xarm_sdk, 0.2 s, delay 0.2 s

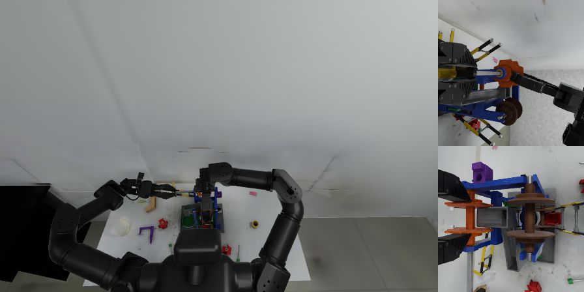R 424 -10 298, 34 2 -94, -5 100 0, 53. L 424 170 270, 5 -94 -34, -100 -5 -1, 22. Camera -91 -56 1232, 67 -3 -74, -2 -100 2
right.set_servo_cartesian([423.9, -9.9, 298.0, 180.0, 20.0, -177.0])
right.set_gripper_position(416)
left.set_servo_cartesian([424.3, 170.1, 269.7, -178.1, -70.1, -88.9])
left.set_gripper_position(170)

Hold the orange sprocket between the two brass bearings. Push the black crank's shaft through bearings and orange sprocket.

right.set_servo_cartesian([423.8, -9.9, 298.0, 180.0, 20.0, -176.9])
right.set_gripper_position(98)
left.set_servo_cartesian([424.8, 160.3, 270.6, -178.3, -70.3, -88.7])
left.set_gripper_position(0)
